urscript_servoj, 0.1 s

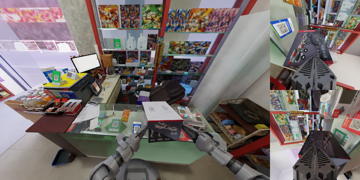R joints -106 -21 36 -111 119 -47 11, 364 -323 211, 88 41 -23, -24 -2 -97, 0. L joints 92 36 27 -129 -106 0 -4, 347 -60 206, 73 -66 -18, 26 2 97, 0. Base. Camera 62 23 743, 81 0 -58, 0 -100 1
servoj([-1.8574, -0.3591, 0.6334, -1.9342, 2.0741, -0.8236, 0.1878]) # right
rq_move(255) # right
servoj([1.6121, 0.6233, 0.4726, -2.2434, -1.8419, 0.0082, -0.0738]) # left
rq_move(255) # left
set_base([0.000, 0.000, 0.0000])

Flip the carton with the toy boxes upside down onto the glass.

servoj([-1.8446, -0.3652, 0.6231, -1.9202, 2.0745, -0.8203, 0.1758]) # right
servoj([1.5877, 0.6158, 0.4745, -2.2222, -1.8578, 0.0177, -0.0606]) # left
set_base([0.000, 0.000, -0.0002])
